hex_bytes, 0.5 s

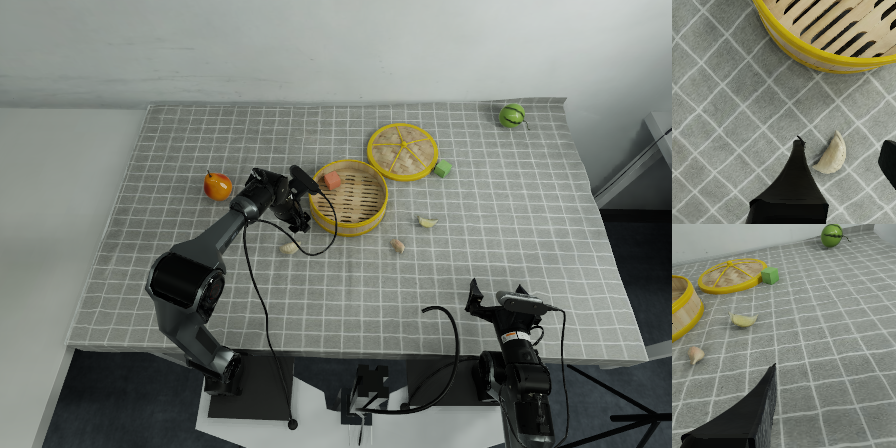R 350 828 274, 7 40 91, 99 10 -13, 100. L -119 833 465, 10 97 21, 69 8 -72, 56. Camera 942, -1 88 47, 100 1 0

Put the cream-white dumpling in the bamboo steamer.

8008008008008008000006A585D87370478BA866DB
